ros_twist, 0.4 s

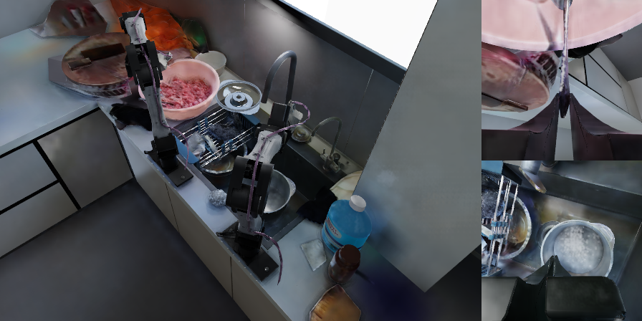R 292 -32 343, 57 36 -74, 30 -93 -22, 0. L 86 596 388, -12 8 -99, -65 -76 2, 12. Camera -351 -604 1328, 40 47 -78, 76 -65 0

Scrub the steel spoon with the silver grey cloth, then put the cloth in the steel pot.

right_twist: {linear: {x: -0.108, y: -0.034, z: 0.035}, angular: {x: -0.15, y: 0.10, z: 0.30}}
right_gripper: {position: 0.079}
left_twist: {linear: {x: 0.025, y: -0.046, z: 0.046}, angular: {x: -0.08, y: -0.32, z: -0.05}}
left_gripper: {position: 0.000}
